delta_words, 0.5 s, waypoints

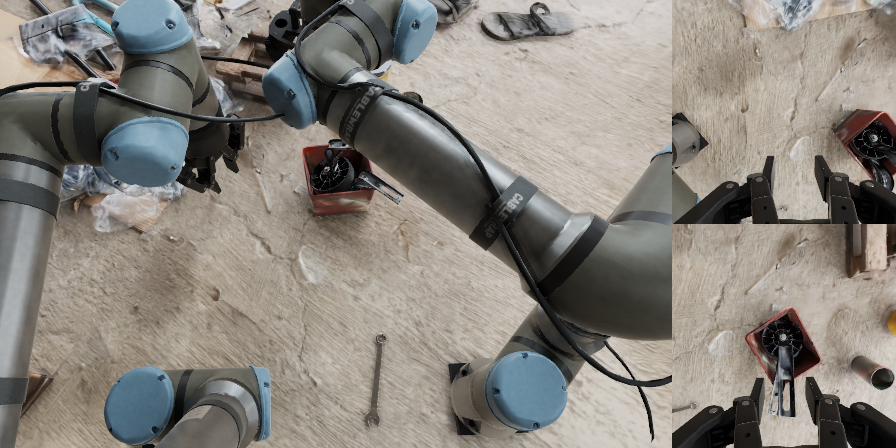R -15 668 521, -1 100 1, 38 -1 93, 42. L -193 655 378, 1 100 0, 56 -1 83, 42. Camera 999, -1 91 41, 100 1 0

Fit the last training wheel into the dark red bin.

done
